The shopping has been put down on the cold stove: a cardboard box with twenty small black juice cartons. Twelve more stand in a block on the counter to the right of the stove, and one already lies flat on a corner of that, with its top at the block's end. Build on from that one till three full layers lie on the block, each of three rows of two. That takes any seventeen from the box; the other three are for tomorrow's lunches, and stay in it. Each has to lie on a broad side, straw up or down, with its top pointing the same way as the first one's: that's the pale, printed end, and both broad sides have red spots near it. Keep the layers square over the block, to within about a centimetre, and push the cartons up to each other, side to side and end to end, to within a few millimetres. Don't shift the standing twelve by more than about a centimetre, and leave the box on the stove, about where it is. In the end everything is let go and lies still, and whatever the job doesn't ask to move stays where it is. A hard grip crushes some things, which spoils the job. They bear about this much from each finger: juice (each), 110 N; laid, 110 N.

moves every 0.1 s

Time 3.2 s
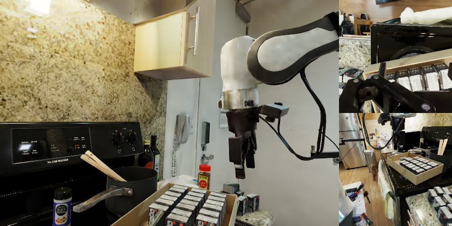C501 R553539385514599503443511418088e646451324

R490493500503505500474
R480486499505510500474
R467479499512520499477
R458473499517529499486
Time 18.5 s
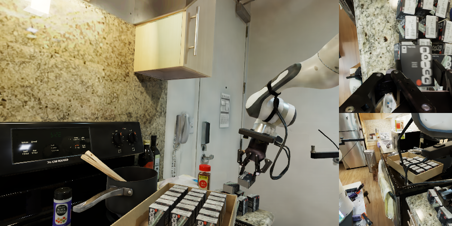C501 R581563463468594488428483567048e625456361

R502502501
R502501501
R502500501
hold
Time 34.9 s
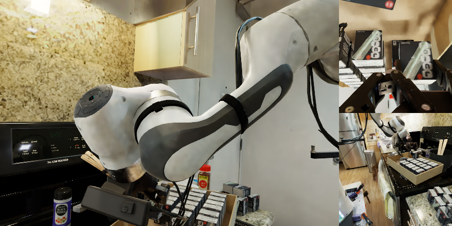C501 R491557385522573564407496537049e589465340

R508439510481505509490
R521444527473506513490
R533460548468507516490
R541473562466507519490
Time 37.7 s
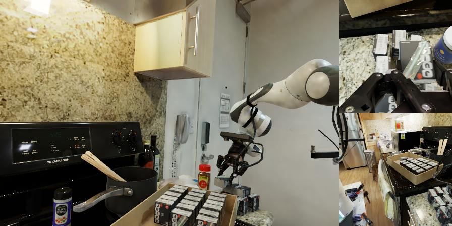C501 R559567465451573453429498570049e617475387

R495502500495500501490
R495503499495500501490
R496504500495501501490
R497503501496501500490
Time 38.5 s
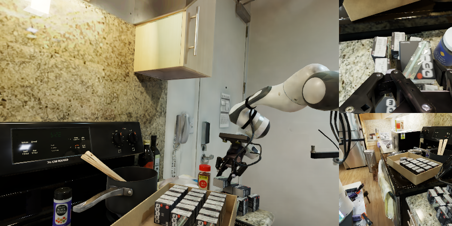C501 R558568465451570449429501570049e617478390

R500498499
hold
R501500498
R501500498
R501500498
R501500498
R502508499
R502516499
R503523501
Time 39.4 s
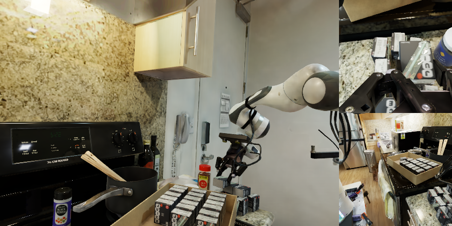C501 R558568465451570449429501570049e617479390

R504529503
R506529506
R507526509
R508519510503499501490
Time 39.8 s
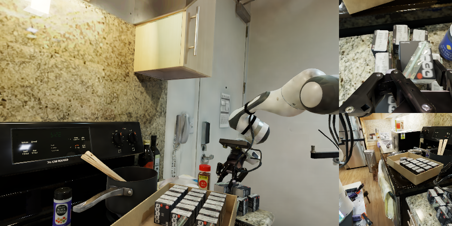C501 R559575465451570448429503570049e617481392

R508514511503499501490
R506509512503499501490
R505506512503499501490
R502506510503499501490
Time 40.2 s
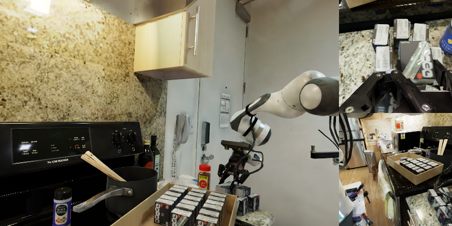C501 R561576466450570448429502571049e617482393

R501506508503499501490
R500506507503499501490
R500506507
R500506507
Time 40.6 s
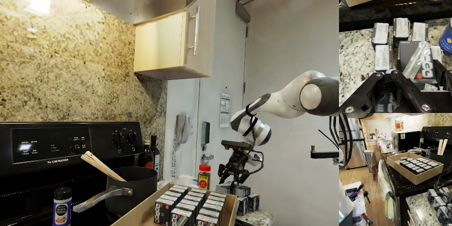C501 R561576467450570449429502571049e617482393

R500505506
R500504505
R500502503
R500502502
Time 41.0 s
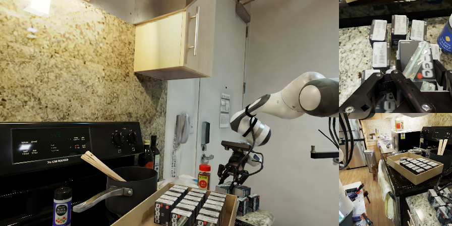C501 R561577468450570450429500570049e617483394

R500502501
R500502501
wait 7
R501501501500500499516
R501501501500500499516
R501501501500500499515
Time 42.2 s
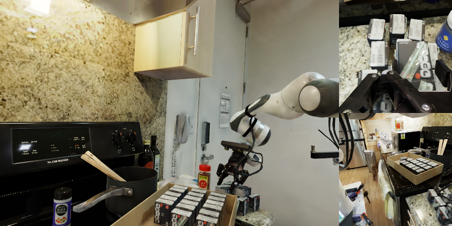C501 R561577469450571450429499571061e617483394

R502501498499499499506
R502500497
R502500497
R502500497
R502500497
R502500497
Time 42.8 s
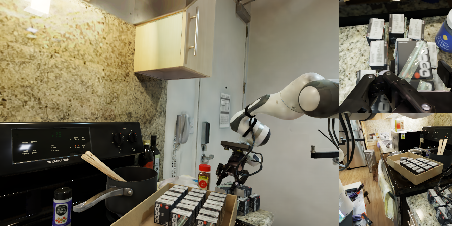C501 R560577469450571450429499570064e617483394

R502500497
R502500497
R501489499500500500500
R501478500501500500500
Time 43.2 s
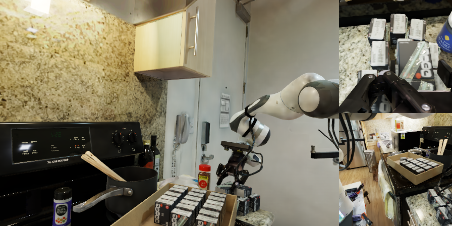C501 R561577469450571449429500570064e617483394

R499471495503499497500
R496466488504499494500
R489462479506499490500
R483460471508498487500
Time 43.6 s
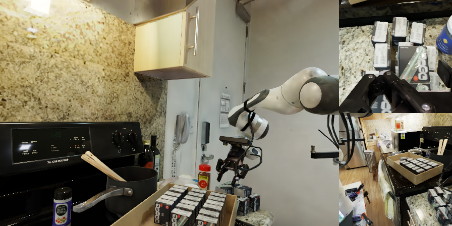C501 R560571468457576451426502568064e616480390

R475460459513497481500
R469461450517496477500
R461463436521494474500
R457464425523493473500
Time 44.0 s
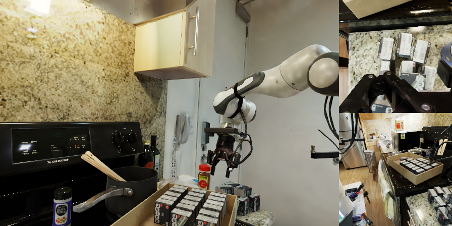C501 R551561457481591462423510562064e610469376

R456470417525492474500
R457475414525491476500
R458481411525490480500
R459486411525489482500
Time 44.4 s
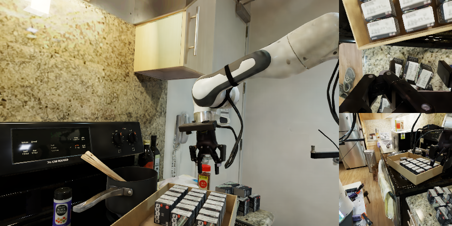C501 R536554434512598486419518556064e608460357

R461491413524489486500
R462494416523489488500
R464497419522490491493
R466499422522490493493
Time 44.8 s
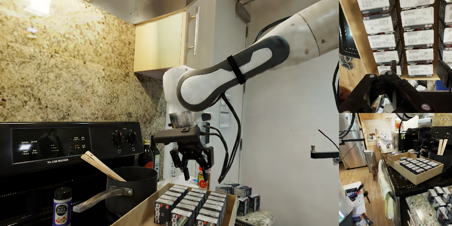C501 R523552409527596512416518551059e607457346

R467502422522490495495
R468504422523490495500
R471508424524491496500
R473511427524491497500
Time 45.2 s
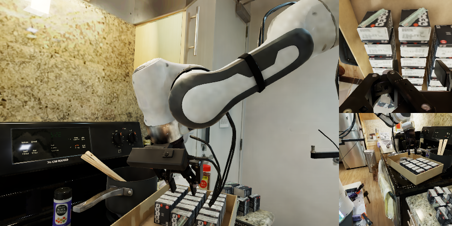C501 R512554387530588538411511545056e604457339

R477519440525491498500
R481525451527492498500
R490524471522494498500
R497521486516495498500
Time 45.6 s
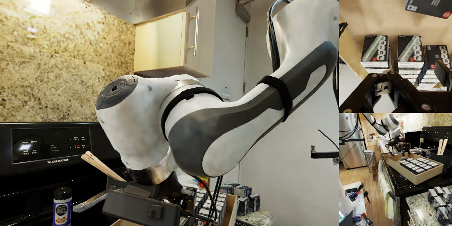C501 R506560373528574562408502539056e597459334

R501513495509497499500
R503504499504499500500
R504499497
R504497494
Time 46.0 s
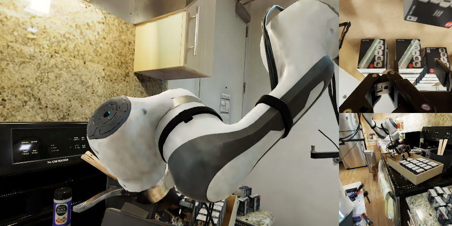C501 R506563374528569566408501538056e594461334

R503497494
R503497493
R503497493
R503497494
R504498496
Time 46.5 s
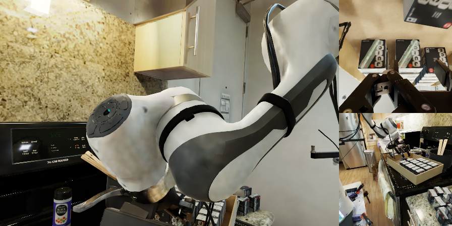C501 R506562373527570567407500538056e595461334

R505499498
R504501500
R502502500
R500502500
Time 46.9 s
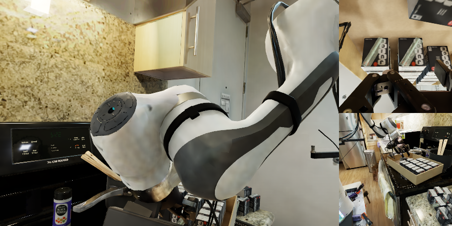C501 R507561373527569567407500538056e596460334

R499502499
R498502499
R498502499
R498502499
R499502499
hold
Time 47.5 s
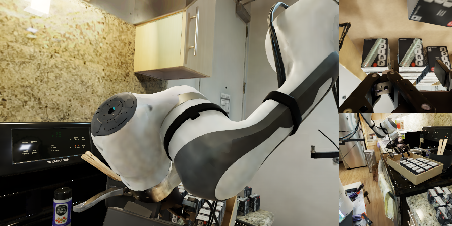C501 R507562373527570566407500538056e596460334

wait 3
R501506501
R501512502
R503517505
R503520507
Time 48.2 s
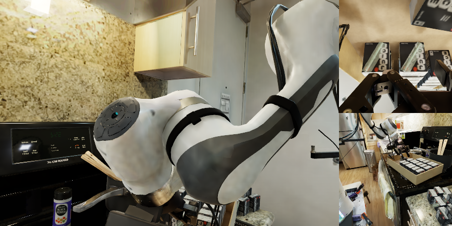C501 R508564373527571566407500538056e596460334

R503519510
R502516513
R501512514
R500508514
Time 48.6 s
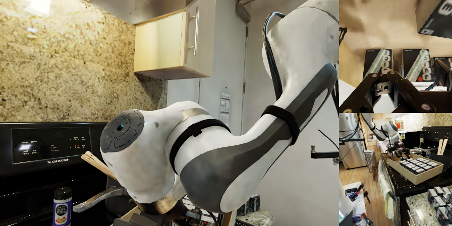C501 R510569375528571564408501539056e595461335

R499504511
R497502509502498500500
R496500507503498500500
R496500507503498500500
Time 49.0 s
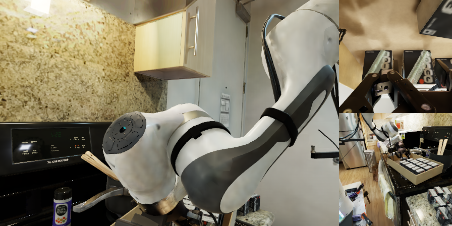C501 R510570376528572564408501539056e595461336

R496499507503498500500
R496499507503498500500
R497500505
R498501503
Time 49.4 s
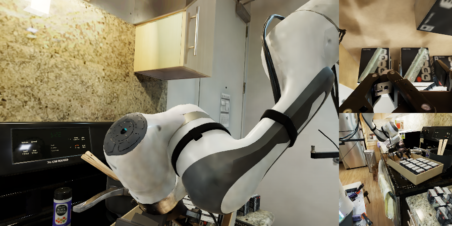C501 R510569377527571566407500538056e595461336

R498501501
R498501499
hold
hold
